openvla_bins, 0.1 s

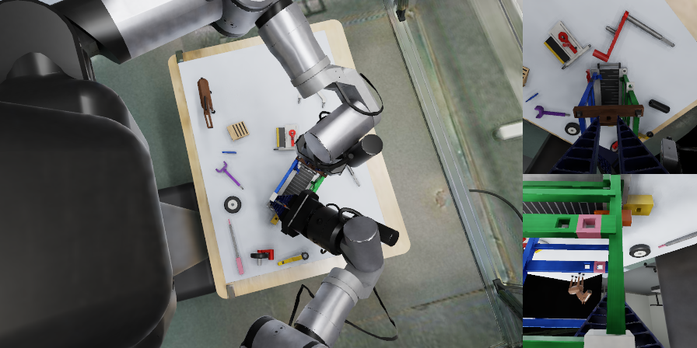R 35 69 869, -56 -27 78, -54 83 -10, 9. L 130 -23 827, -1 17 99, 83 54 -9, 22. Camera 995, 0 -17 -99

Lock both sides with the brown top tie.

128 128 128 128 128 128 0 128 128 129 128 128 128 0
